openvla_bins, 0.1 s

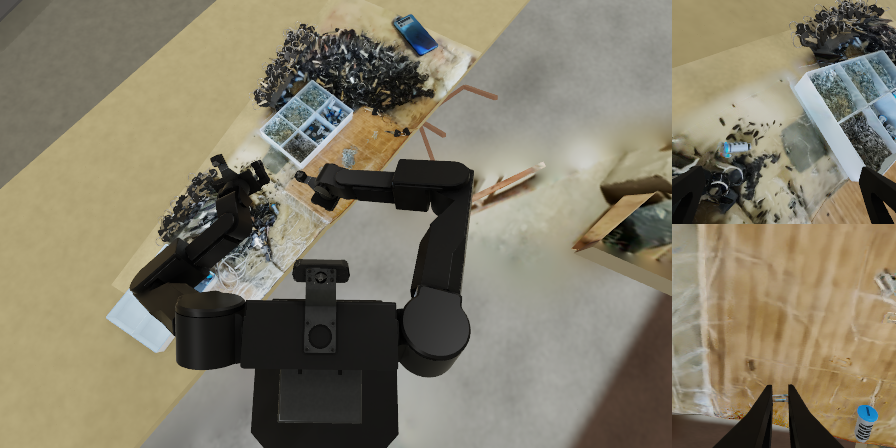R -20 -67 1251, -1 31 95, 47 -84 28, 10. L -254 -149 1166, 1 -60 80, 89 -37 -29, 99. Camera 1194, 1 -29 -96

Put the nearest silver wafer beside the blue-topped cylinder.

135 120 126 129 125 121 0 128 128 128 128 128 128 253
